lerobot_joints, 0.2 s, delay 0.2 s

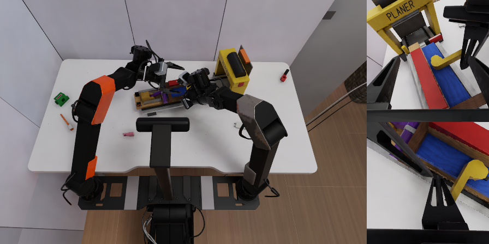R joints 37 104 -71 12 4 -6, 345 -59 118, 49 48 -73, 69 -72 -1, 0. L joints -29 127 -97 -2 -60 47, 390 -44 166, -4 -97 -26, -94 12 -31, 96. Camera -178 -37 896, 46 -2 -89, -1 -100 2
{"right_j1.pos": 36.8, "right_j2.pos": 103.8, "right_j3.pos": -71.2, "right_j4.pos": 12.4, "right_j5.pos": 3.9, "right_j6.pos": -5.7, "right_grip.pos": 0, "left_j1.pos": -28.8, "left_j2.pos": 126.7, "left_j3.pos": -96.8, "left_j4.pos": -1.7, "left_j5.pos": -60.3, "left_j6.pos": 46.9, "left_grip.pos": 99}

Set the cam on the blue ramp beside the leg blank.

{"right_j1.pos": 33.7, "right_j2.pos": 102.0, "right_j3.pos": -68.9, "right_j4.pos": 12.2, "right_j5.pos": 6.0, "right_j6.pos": -8.1, "right_grip.pos": 0, "left_j1.pos": -28.8, "left_j2.pos": 126.7, "left_j3.pos": -96.8, "left_j4.pos": -1.7, "left_j5.pos": -60.4, "left_j6.pos": 46.9, "left_grip.pos": 100}
